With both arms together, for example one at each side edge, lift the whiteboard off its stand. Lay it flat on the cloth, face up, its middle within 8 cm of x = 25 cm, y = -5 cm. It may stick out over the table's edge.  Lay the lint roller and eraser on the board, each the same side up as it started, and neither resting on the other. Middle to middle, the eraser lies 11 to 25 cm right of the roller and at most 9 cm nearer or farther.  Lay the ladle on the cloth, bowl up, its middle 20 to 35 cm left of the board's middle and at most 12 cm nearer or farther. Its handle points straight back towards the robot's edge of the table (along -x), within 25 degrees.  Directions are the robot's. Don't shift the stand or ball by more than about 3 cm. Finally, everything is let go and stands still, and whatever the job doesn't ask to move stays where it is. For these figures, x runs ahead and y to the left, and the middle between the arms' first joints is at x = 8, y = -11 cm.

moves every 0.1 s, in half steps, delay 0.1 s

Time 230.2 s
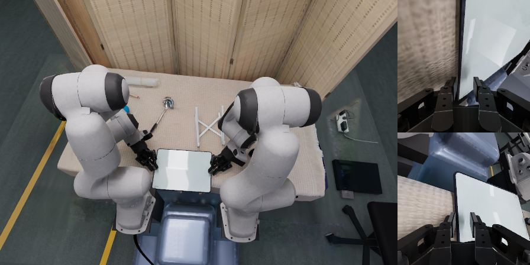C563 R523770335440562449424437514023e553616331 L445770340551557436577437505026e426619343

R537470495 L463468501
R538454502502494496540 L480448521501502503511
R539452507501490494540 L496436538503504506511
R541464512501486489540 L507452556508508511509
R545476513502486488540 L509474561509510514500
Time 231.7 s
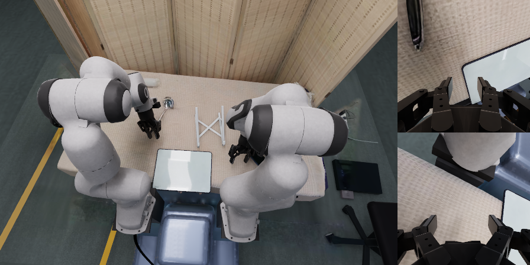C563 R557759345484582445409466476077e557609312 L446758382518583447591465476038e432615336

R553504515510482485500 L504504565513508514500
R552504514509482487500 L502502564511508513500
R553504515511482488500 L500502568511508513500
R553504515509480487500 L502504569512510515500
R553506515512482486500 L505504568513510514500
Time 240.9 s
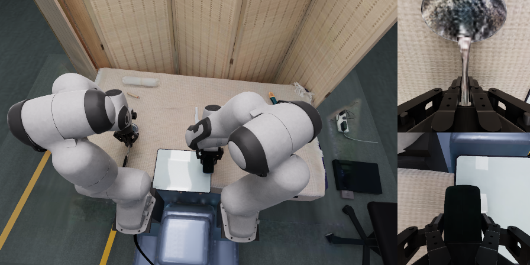C563 R515766345498592461400500505053e544609310 L411766367499596471600499494009e425609321

R491512500 L492512498
R496516500 L496516500
R496522500 L496524495
R494520499 L496520498
R494514499 L496514500
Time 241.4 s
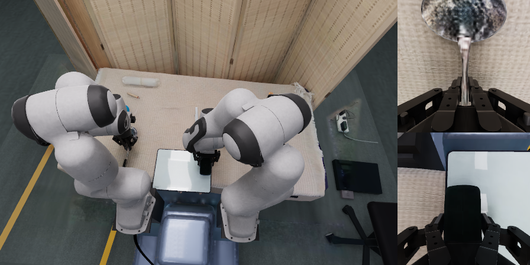C563 R513770345498592461400500505053e542611316 L410770366498596470600500494009e425611325

R495512497 L496512500
R494514499 L496516498
R496512500 L496514500
R497506501500502500517 L497508501500498500521
R498502499500502500517 L499504502500498500521
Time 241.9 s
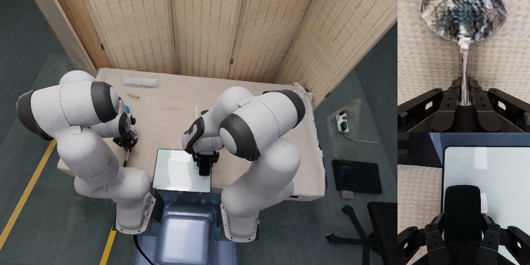C563 R513773345498592461400500506053e540613320 L410773366498596471600500494009e425612328

R500500500500500500517 L499502502500500500520
R500500500500498500512 L499502502500500500512
hold
hold
hold
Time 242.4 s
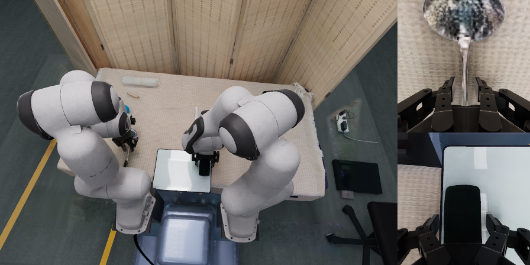C563 R512773345498592461400500506070e542612316 L410773366499596471600500495030e425611324

R507460504 L497460505
R515420510 L497416510
R531394523 L498384517500502500540
R544404528 L499390520499502502540
R545434530498500499482 L499448511497500501540
R539446529498500499482 L498488504497500501540
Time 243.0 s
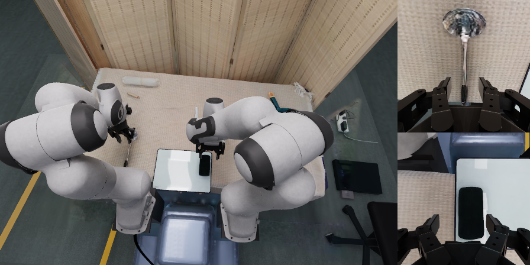C563 R520752351498592461400500506067e548607299 L410751371498596471600500494050e423607307

R530452525500500500485 L498510495498500499535
R520470513500500500494 L500504500500500500527
R518478509 L500498500500500500518
R517482511 L500498500500500500510
R519476515
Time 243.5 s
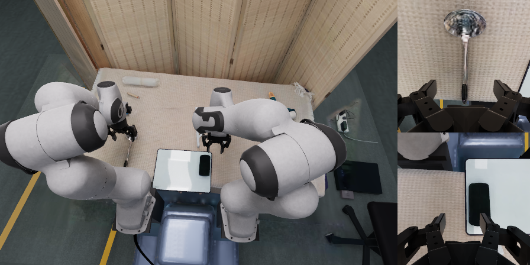C563 R525745355498592461400500506052e551607294 L410752370499596471600500494085e423607306

R517476511
R512484507
R509488505
R511488506
R511486506
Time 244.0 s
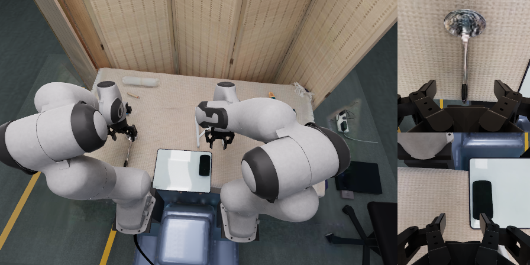C563 R528741358498592461400500506052e552607292 L410752370499596471600500494085e423607306

R511486506
R507490504e490500493
R504494500e489500494
hold
hold
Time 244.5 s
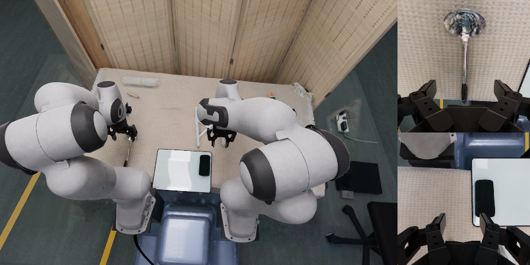C563 R529739359498592461400501506052e551607292 L410752370499596470600500494085e423607306

hold
R501498514501498503500e498500508
R517500559506496505500e497500537
R540502621513492509500e496502577
R576510673519488510500e505508616
R610516703522486509500e522520638
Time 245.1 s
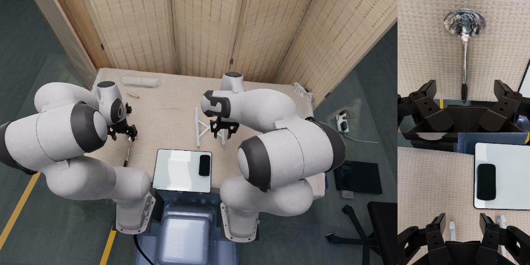C563 R537739380495595470400494500052e553609303 L410752370499596470600500494085e423607306

R649524714528484508500e546534644
R692534710529482506500e568550642
R728544697532480503500e598564631
R759554668530484500500e620578615
R733558616523486494500e613580582
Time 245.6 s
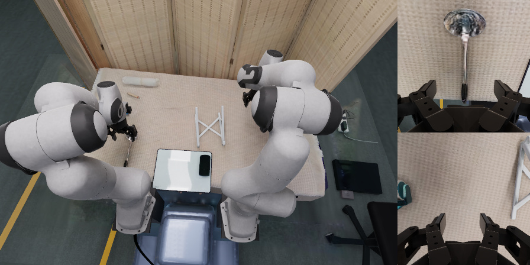C563 R590749429494600495402493483052e569620333 L410752370499596470600500494085e423607306

R698546579520488492500e596570550
R664536546515492492500e575556528
R602524522509494496500e549536514
R531508510e516514504
R492496507
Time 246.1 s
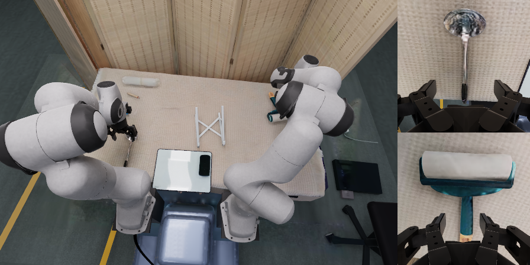C563 R625757441498600507403500476052e587633343 L410752370499596470600500494085e423607306

R493496501
R505502496
R505502496
hold
hold
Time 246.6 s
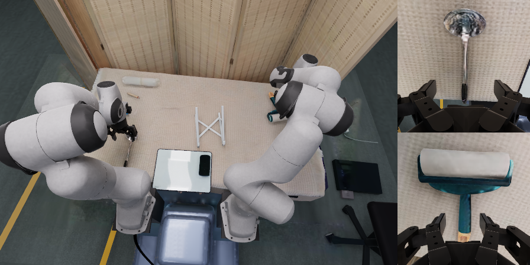C563 R624756441498600506403500476052e587634344 L410752370499596470600500494085e423607306

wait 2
R499520497
R494540495
R493554496
R496546500500502500500
R500528500
R502520501
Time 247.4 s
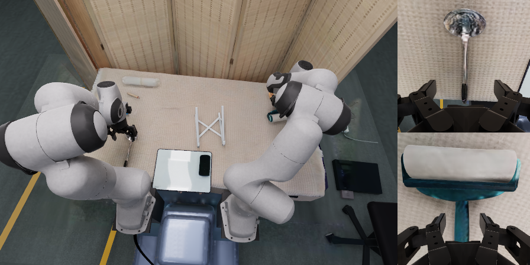C563 R623766440498600506403499477052e588637346 L410752370499596470600500494085e423607306

R502520501
R501520503
R502516501
R502514501
R502516501
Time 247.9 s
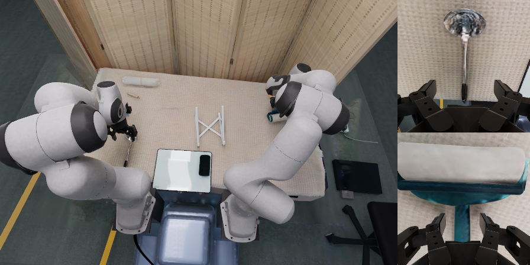C563 R623770440498600506403499477052e589639348 L410752370499596470600500494085e423607306

R501512503
R501508503500500500460
R501504503500500500460
R500504500500500500460
R500504500500500500461
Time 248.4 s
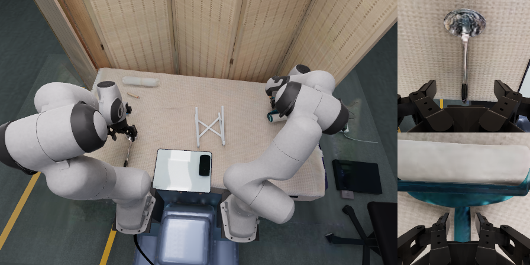C563 R623772440498600506403499477029e590640348 L410752370499596470600500494085e423607306

R502502501500500500471
R500502500500500500476
R500502500500500500476
R497480496500498500476
R492460494
R487442491500496500490
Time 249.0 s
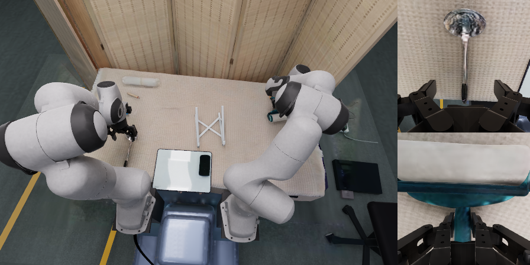C563 R623769440498600506403500476024e589638347 L410752370499596470600500494085e423607306

R485442490
R492470494
R497494496
R500506500
hold
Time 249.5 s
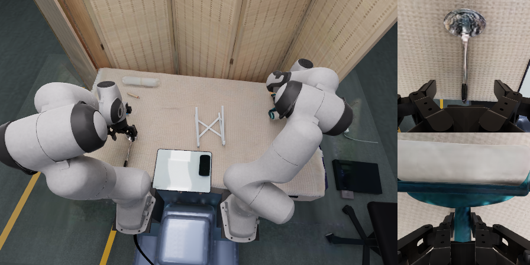C563 R621762438498600506403500474024e586633344 L410752370499596470600500494085e423607306

hold
hold
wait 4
R474470484500482500490
R451442468500466500490
R435428452500462500490
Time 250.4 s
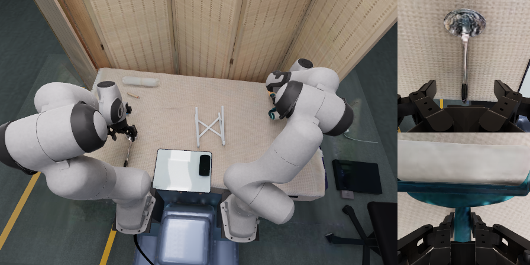C563 R616757436497600506407500462024e585630341 L410752370499596470600500494085e423607306

R436440450500464500490
R441466458500468500490
R445472462500470500490
R459476471502476501490
R458474469502476501490
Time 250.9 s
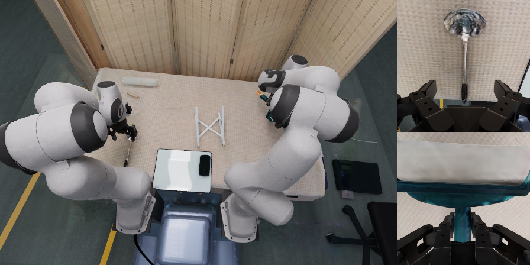C563 R601745426496600505422500437024e575618329 L410752370499596470600500494085e423607306

R453474464500474500490
R453476469500478500490
R453472469500476500490
R454474467500472500490
R459478467500478500490
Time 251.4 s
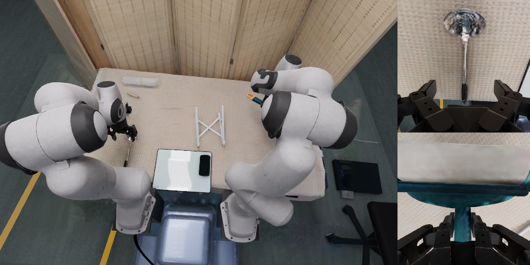C563 R590739418494600503440499420024e566613320 L410752370499596470600500494085e423607306

R453474469502478501490
R452476466502472501490
R456478468500476500490
R452478466500478500490
R450480467500474500490
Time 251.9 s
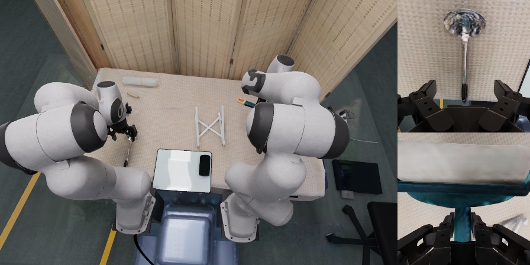C563 R578733410494600502459500409024e555609310 L410752370499596470600500494085e423607306

R455482470502478501490
R451482468501478498490
R449486464500472500490
R453488469500476500490
R451488468502478501490
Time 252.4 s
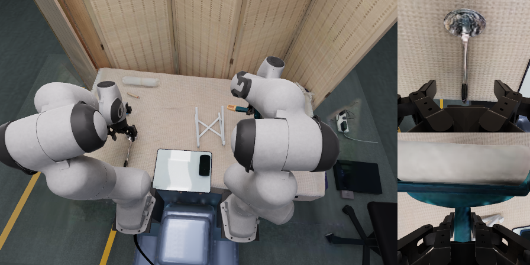C563 R564729402493600501482500402024e546608300 L410752370499596470600500494085e423607306

R449490464500474500490
R452492466500476500490
R452492466502476501490
R451496465502474501490
R452498466500478500490
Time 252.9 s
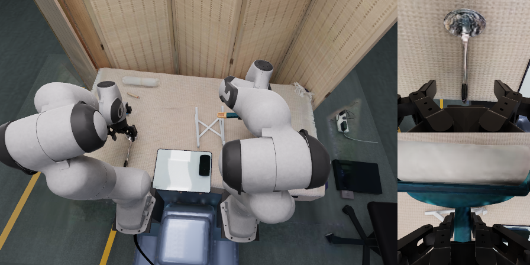C563 R552727393493600499506500400024e540608290 L410752370499596470600500494085e423607306

R450498467501478498490
R448500466502474501490
R453504469502476501490
R452506466500476500490
R450508467500474500490
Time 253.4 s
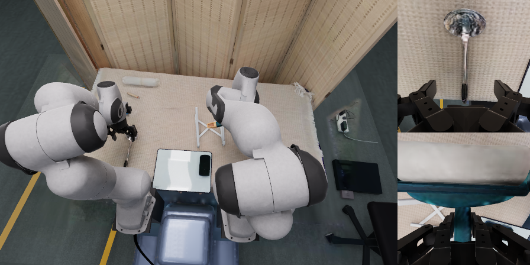C563 R539727384494600498528500404024e537610280 L410752370499596470600500494085e423607306

R452508470500478500490
R451510468502478501490
R450512467502474501490
R453514469502476501490
R454516471503476499490
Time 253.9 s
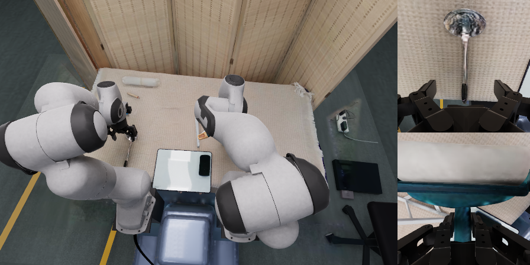C563 R525731375494600496550499413024e538611274 L410752370499596470600500494085e423607306

R451520468502474501490
R454520471502478501490
R452520470502478501490
R452522470500474500490
R453524473500476500490
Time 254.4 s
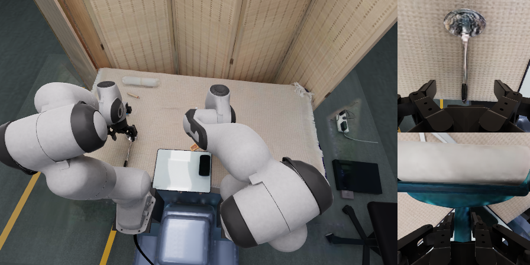C563 R514735367495600495569499427024e540611272 L410752370499596470600500494085e423607306

R453526473502476501490
R454526471502474501490
R456526472502478501490
R453526473502478501490
R453526473500474500490
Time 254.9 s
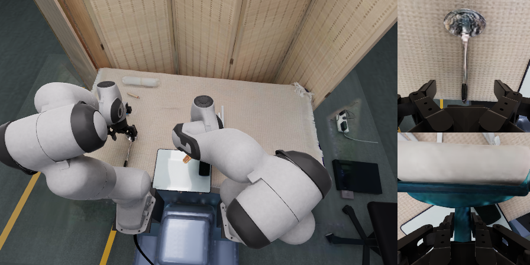C563 R502742360496600494583500444024e541610275 L410752370499596470600500494085e423607306

R453524473500476500490
R453526473502476501490
R453528473502474501490
R456528472500478500490
R454528476500478500490
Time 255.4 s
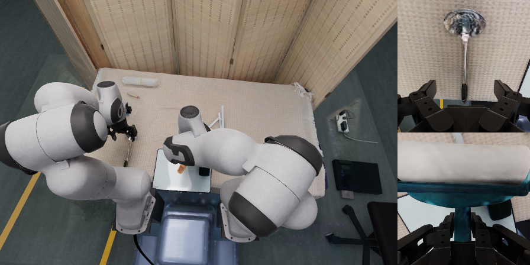C563 R490749351498600493594500466024e540609283 L410752370499596470600500494085e423607306

R456532477502474501490
R457532475502476501490
R460538477500476500490
R465538481501476498490
R460542481500478500490
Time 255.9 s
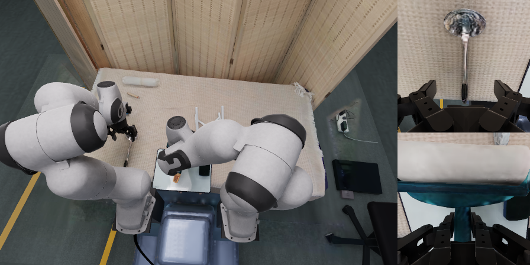C563 R479757344500600492599499489024e538609297 L410752370499596470600500494085e423607306

R476540490502486501490
R489532499502494501490
R494528499
R492524498500498500490
R492518498
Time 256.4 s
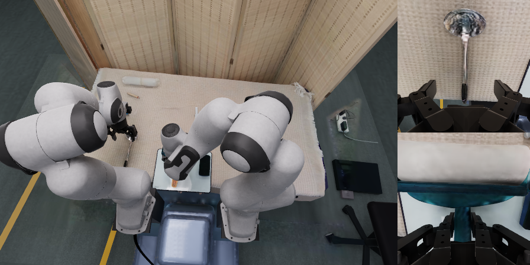C563 R476766342500600492600500496024e537612315 L410752370499596470600500494085e423607306

R492516498502498501490
R494514499
R495516497
R496516500500498500490
R495510502
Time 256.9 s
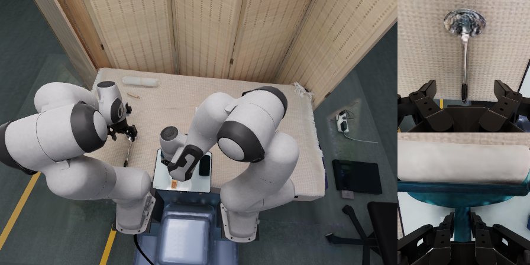C563 R475769342500600493600500498024e535614321 L410752370499596470600500494085e423607306

R497506501500500500520
R497502501502500501520
R500502500502500501520
R498502499500500500513
hold
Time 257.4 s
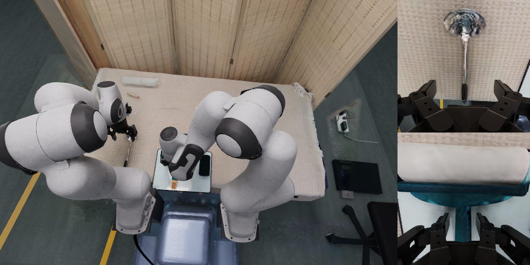C563 R475770342500600493600500498044e535615322 L410752370499596470600500494085e423607306

hold
hold
R501460503
R499416506
R507386517503500499540
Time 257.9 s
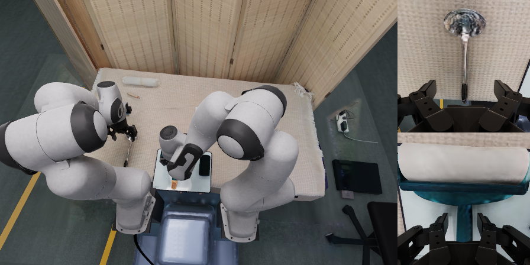C563 R474763343499600493600500498044e536613314 L410752370499596470600500494085e423607306

R506386514501500498540e496480285
R500426509499500502538e499496368
R497468505496500503529
R505516498497500501520
R506510505499500502510
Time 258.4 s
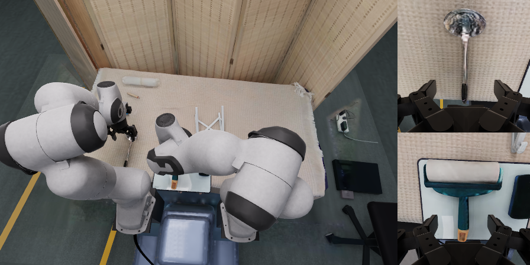C563 R475750345500600492600500498084e537609285 L410752370499596470600500494085e423607306

R502494505
R499496497
hold
hold
hold
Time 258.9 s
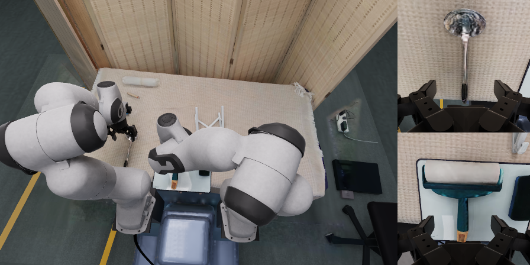C563 R475749345500600493600500498084e537609287 L410752370499596470600500494085e423607306

hold
hold
hold
hold
hold
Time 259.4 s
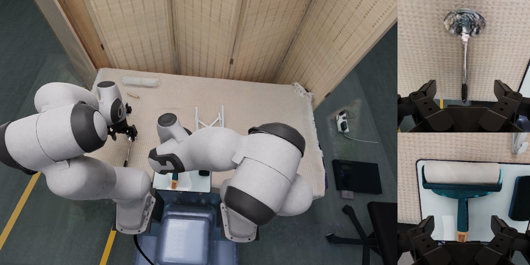C563 R475749345500600493600500498084e537609287 L410752370499596470600500494085e423607306

hold
hold
hold
hold
hold
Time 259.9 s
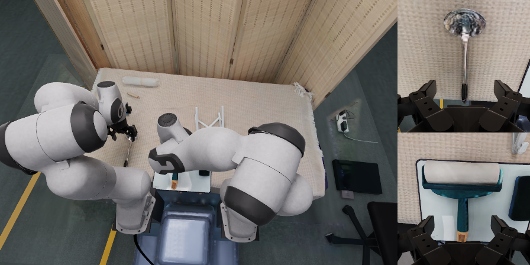C563 R475749345500600493600500498084e537609287 L410752370499596470600500494085e423607306

done
